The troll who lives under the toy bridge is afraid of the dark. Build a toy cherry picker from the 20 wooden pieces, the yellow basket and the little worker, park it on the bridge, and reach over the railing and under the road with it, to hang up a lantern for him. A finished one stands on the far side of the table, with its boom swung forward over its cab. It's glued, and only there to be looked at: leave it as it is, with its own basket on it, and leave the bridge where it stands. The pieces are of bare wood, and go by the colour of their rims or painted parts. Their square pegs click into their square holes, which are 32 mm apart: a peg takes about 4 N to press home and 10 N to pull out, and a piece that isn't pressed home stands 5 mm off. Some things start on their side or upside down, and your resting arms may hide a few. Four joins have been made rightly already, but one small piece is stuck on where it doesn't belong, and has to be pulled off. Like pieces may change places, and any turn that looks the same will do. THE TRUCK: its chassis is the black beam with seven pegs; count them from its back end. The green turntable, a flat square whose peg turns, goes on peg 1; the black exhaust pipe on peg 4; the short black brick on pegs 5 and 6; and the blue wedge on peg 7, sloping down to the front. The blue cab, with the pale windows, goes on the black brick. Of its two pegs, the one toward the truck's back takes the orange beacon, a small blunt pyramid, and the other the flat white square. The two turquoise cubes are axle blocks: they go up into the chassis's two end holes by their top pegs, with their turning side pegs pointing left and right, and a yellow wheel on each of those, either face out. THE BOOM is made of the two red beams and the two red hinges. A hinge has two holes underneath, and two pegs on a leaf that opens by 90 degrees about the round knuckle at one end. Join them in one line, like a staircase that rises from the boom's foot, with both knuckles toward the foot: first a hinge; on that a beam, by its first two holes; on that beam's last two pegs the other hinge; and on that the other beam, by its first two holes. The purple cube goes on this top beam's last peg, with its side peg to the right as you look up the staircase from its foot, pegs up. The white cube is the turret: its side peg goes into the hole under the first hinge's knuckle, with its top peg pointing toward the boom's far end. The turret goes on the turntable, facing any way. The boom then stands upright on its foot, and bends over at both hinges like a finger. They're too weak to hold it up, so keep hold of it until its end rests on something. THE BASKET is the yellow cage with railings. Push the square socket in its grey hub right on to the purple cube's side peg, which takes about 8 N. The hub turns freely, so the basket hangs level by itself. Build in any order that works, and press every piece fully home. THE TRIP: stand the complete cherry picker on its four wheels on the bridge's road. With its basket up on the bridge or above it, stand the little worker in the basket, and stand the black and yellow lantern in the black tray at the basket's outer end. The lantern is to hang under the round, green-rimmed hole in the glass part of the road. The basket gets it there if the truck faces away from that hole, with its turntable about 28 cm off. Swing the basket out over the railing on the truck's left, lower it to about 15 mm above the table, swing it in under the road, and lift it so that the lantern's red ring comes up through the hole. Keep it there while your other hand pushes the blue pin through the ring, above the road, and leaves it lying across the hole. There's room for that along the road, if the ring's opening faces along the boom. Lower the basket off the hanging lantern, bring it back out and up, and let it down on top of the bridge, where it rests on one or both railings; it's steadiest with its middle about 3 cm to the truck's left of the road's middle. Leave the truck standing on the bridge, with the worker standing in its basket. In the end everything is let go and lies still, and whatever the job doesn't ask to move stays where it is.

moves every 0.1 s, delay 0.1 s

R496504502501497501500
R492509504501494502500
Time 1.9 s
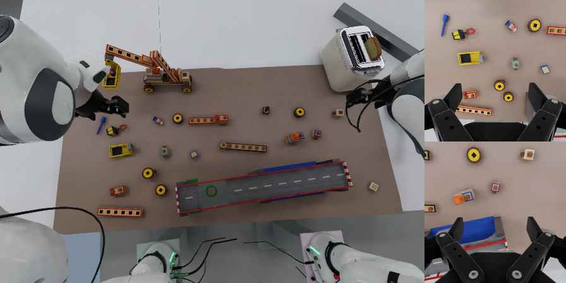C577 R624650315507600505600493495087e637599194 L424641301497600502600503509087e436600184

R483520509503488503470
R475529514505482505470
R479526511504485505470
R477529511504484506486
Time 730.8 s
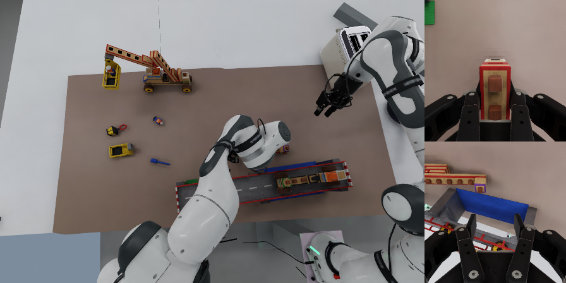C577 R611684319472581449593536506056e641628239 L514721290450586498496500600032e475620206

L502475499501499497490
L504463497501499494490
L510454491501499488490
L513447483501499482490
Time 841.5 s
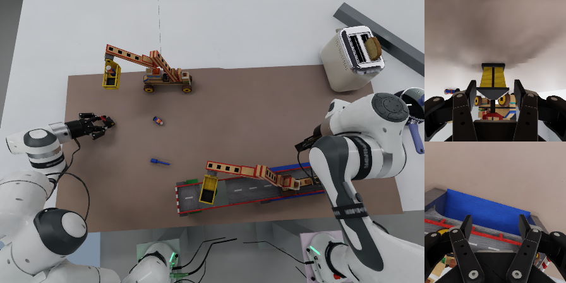C577 R588675288500600500591500542067e603605169 L377725328563561547440501580054e398626213

L501498499
L501498499
L501498499
L501498498
L501498498
L501498498
L501498498
L501498498
L501499498
L501499498
L501500498
L501500498
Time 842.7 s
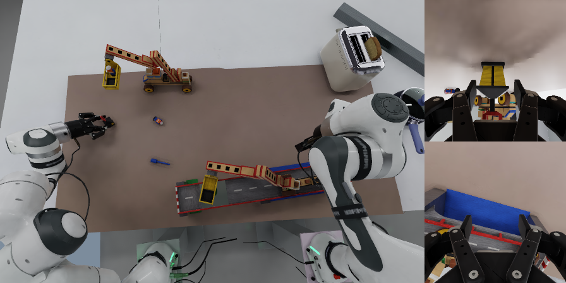C577 R588674288500600500591500542067e603606169 L377724328563561547440501580054e398626212

L501500498
L501500498
hold
hold
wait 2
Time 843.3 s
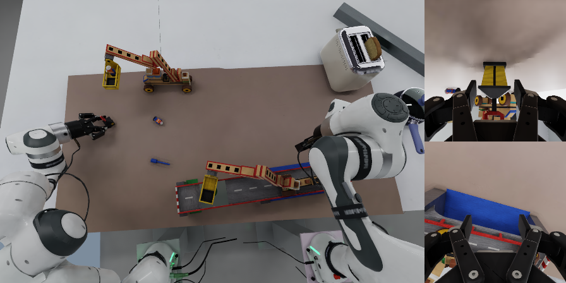C577 R588674288500600500591500542067e603606169 L377724327563561547440501580054e399625212

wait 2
L500494500
L500488500
L500474500
L500461500
L500451499
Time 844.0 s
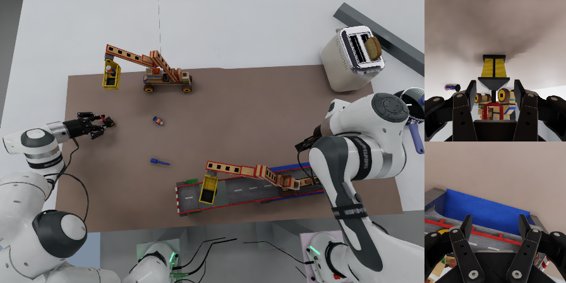C577 R588674288500600500591500542067e603606169 L377720328563561547440501580054e399624211

L500446498
L501448498499502503500
L502453497499504505500
L508465497498507512500
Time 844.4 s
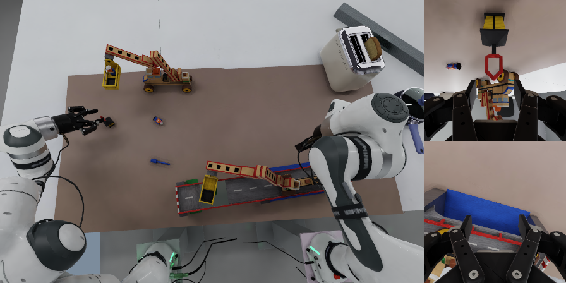C577 R588674288500600500591500542067e603606169 L378703328563560549439500579054e403618207

L514474497497509517500
L521482500497511522500
L525487501497512525500
L526489501497512527500
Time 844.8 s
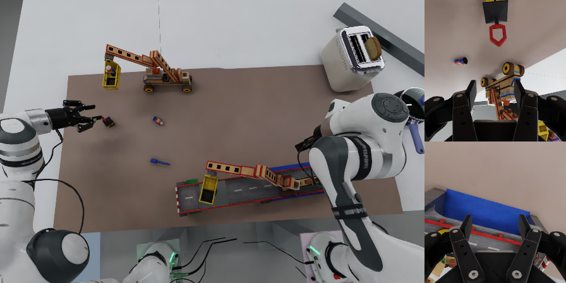C577 R588674288500600500591500542067e603606169 L383693327559568544447492584054e409613203

L525490500498513528500
L524489499498513529500
L522489498499512529500
L522488499499512529500
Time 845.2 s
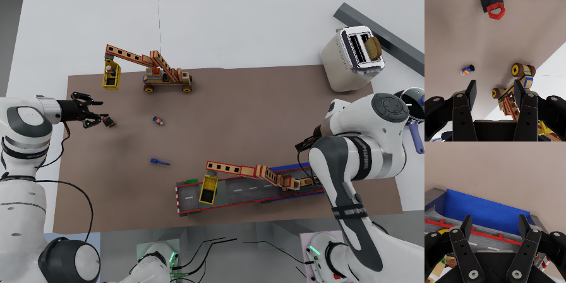C577 R588674288500600500591500542067e603606169 L392689328545582536462481591054e417609200

L522487499499512529500
L521487499499512528500
L521486500500512528500
L521492501500513528500
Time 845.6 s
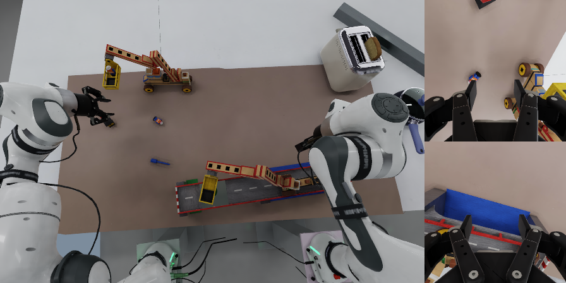C577 R588674288500600500591500542067e603606169 L400684328526592530480474595054e424605196

L521497501501513528500
L521510502501513528500
L521519502501513528500
L522527502501513528500
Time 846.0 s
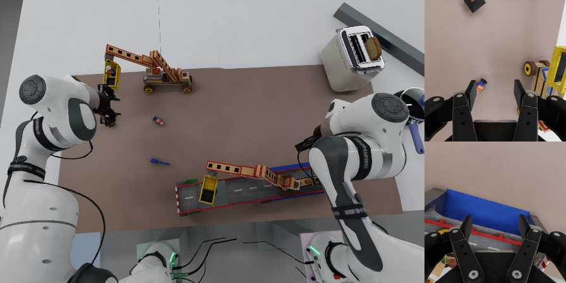C577 R588674288500600500591500542067e603606169 L408684328505596528500472596054e430603193

L522530503501513527500
L523531504501514527500
L523530504501514527500
L524529506501514526500
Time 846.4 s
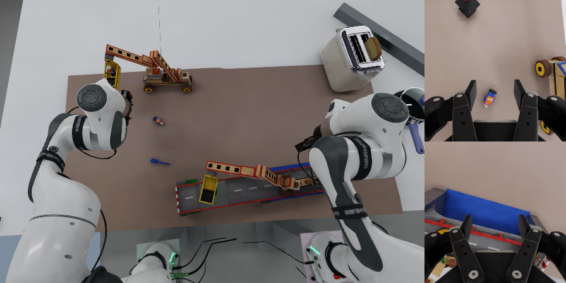C577 R588674288500600500591500542067e603606169 L416694327483595528519475595054e433603193

L525530509502514526500
L526531512502515526500
L527533515501515525500
L527534516501515524500
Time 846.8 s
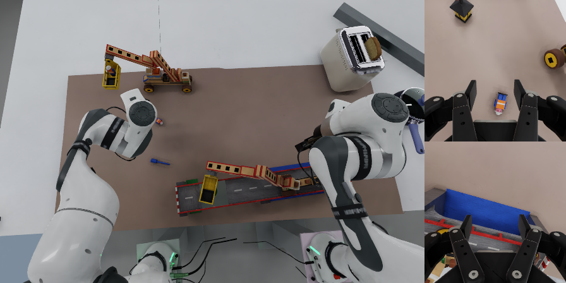C577 R588675288500600500591500542067e603606169 L424703325462587531537483591054e436603195

L524532517501514522500
L517526516500511518500
L511521516500508515500
L506517516501506513500
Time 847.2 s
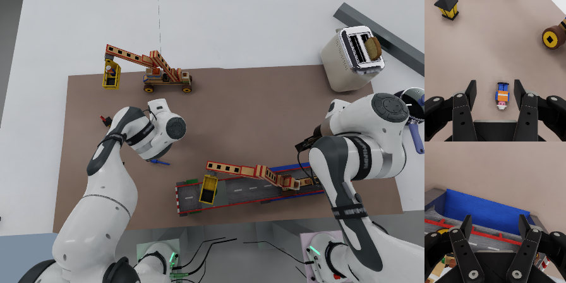C577 R588675288500600500591500542067e603606169 L432712325451579537550492586054e439605200

L504514517502505511500
L504512517502505510500
L504511517501504508500
L503508517501504507500
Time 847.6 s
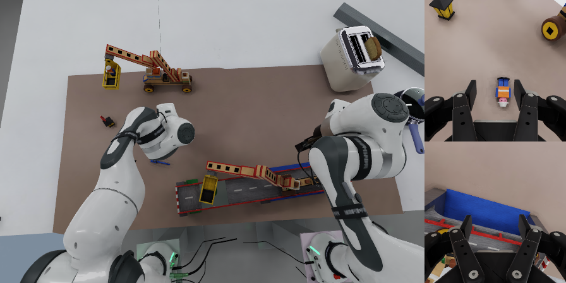C577 R588675288500600500591500542067e603606169 L434716325446575538554496584054e440607203

L502507517502503506500
L501507518502503506500
L500509518502503506500
L501508517502502505500
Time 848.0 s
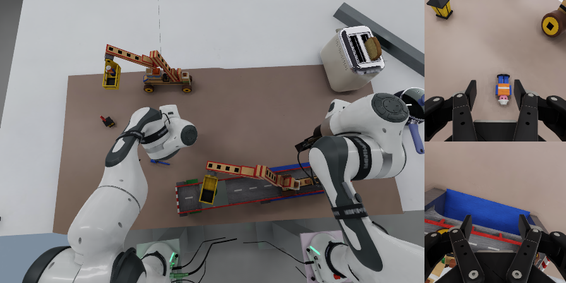C577 R588675288500600500591500542067e603606169 L434719325445574539555498583054e440608204

L501506517502502505500
L501504518502502505500
L500501518502502504500
L500501518502502504500
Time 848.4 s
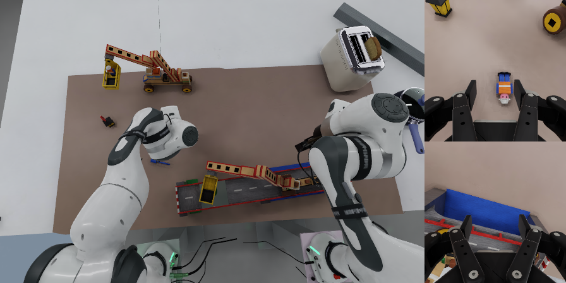C577 R588675288500600500591500542067e603606169 L434720325444573539556498583054e441608205

L500500518503502504500
L501501517502502503500
L502502512
L501502508
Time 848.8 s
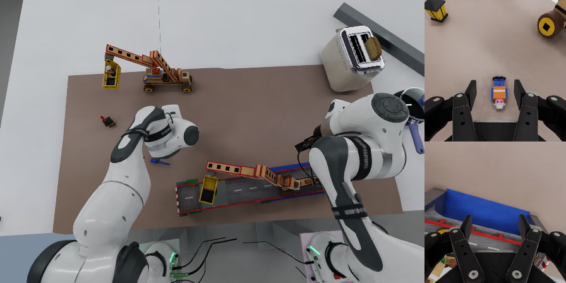C577 R588675288500600500591500542067e603606169 L434720328443571541557498582054e441609207

L499500503
L499499500
L499498498
L500498497
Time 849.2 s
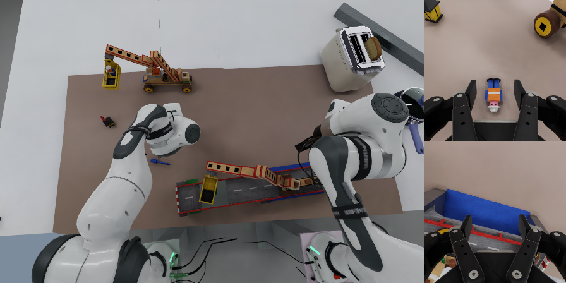C577 R588675288500600500591500542067e603606169 L435721330443571541557499582054e442610209

L500498497
L500498497
L500498497
L500498497
L500498497
L500498497
L500498497
L500498497
L500498497
L500498497
L500499497
L500500498
hold
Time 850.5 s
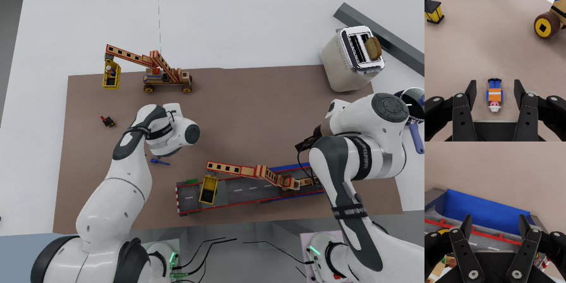C577 R588675288500600500591500542067e603606169 L434720330442571541557499582054e442610208

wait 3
L500505501
L500510501
L500510501
L501512502
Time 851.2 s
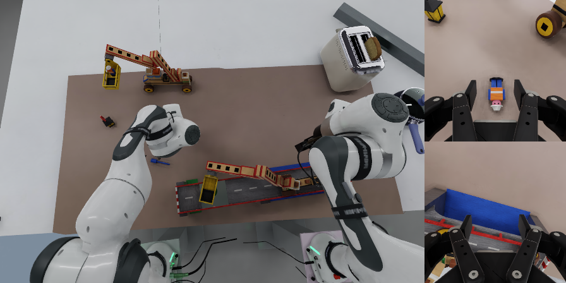C577 R588675288500600500591500542067e603606169 L434721329442571541557499582054e442610208

L501513504
L501515505
L501517506
L501516506
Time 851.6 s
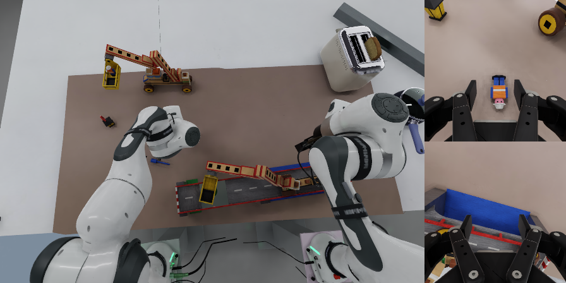C577 R588675288500600500591500542067e603606169 L434722328442570541557499582054e442610208

L501517507
L501516508
L501514508
L501513508
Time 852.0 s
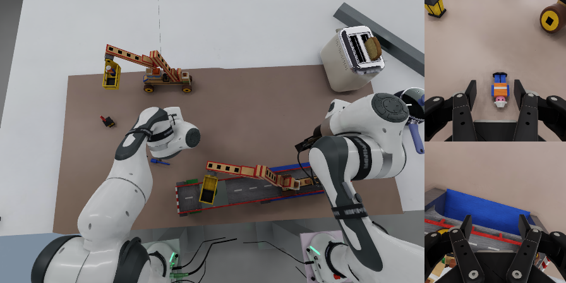C577 R588675288500600500591500542067e603606169 L434724328442570541557499582054e442610208

L501511509
L501510509
L501510509
L501510509
L500509509
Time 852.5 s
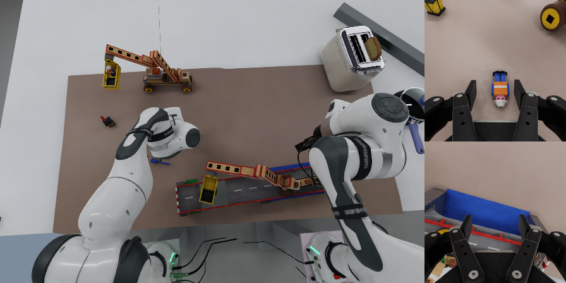C577 R588675288500600500591500542067e603606169 L434725327442571541557499582054e442611209

L500507508
L500504507
L500501505
L500498502
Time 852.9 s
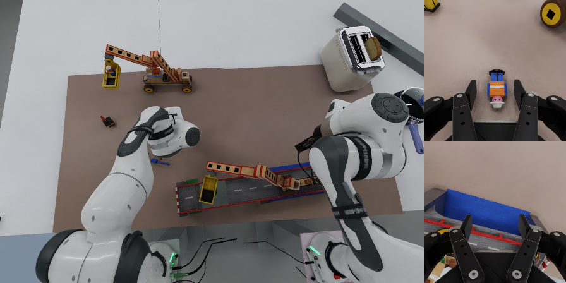C577 R588675288500600500591500542067e603606169 L434728329443571541557499582054e442612211

L500497500
L500497498
L500498498
L500498497
L500498497
L500498497
L500498497
L500498497
L500498497
L499498497
L499497496
L499496495500499501500
L499496495
L499496496
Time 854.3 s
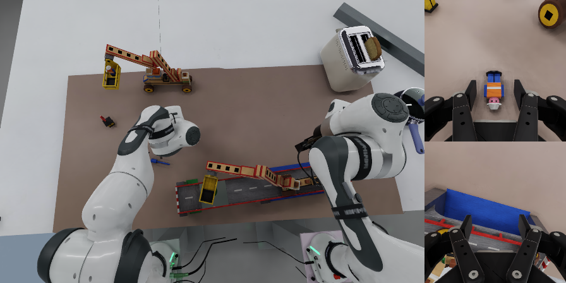C577 R588675288500600500591500542067e603606169 L435727330443571542557498582054e442613212

L498497496
L498498496
L498498496
L499499497
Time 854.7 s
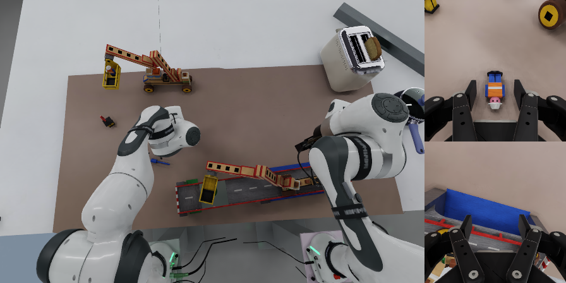C577 R588675288500600500591500542067e603606169 L434727330443571541557499582054e442612211

hold
hold
hold
L500500500500500500460
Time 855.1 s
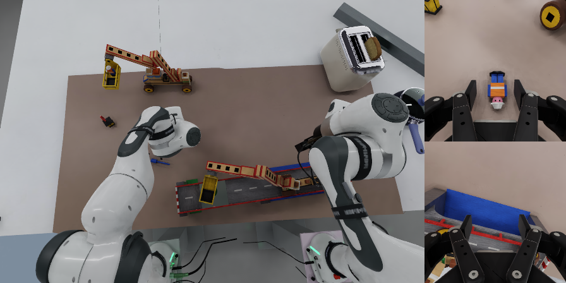C577 R588675288500600500591500542067e603606169 L434726329442570541557499582054e442612211

L500500501500500500460
L500500501500500500460
L500500501500500500464
L500500501500500500473
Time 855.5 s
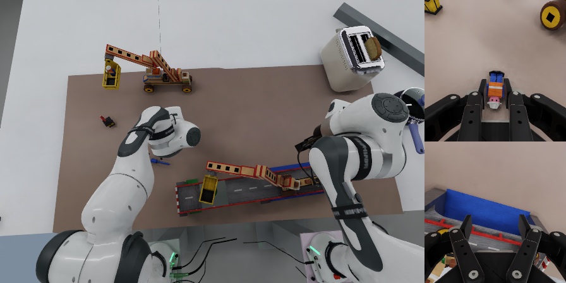C577 R588675288500600500591500542067e603606169 L434726329442570541557499582026e442612211

L500500501500500500473
L500500501500500500473
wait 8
L500494501
L500488501
L501478499499499497490
L503470497498498495490
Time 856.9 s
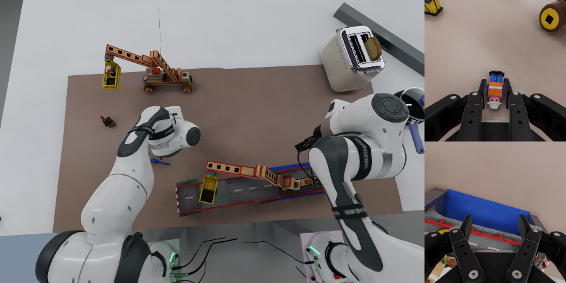C577 R588675288500600500591500542067e603606169 L434725329442570542557498582026e442611210

L505473492496496488490
L507477489494495483490
L508486486493494478490
L509493486493494475490
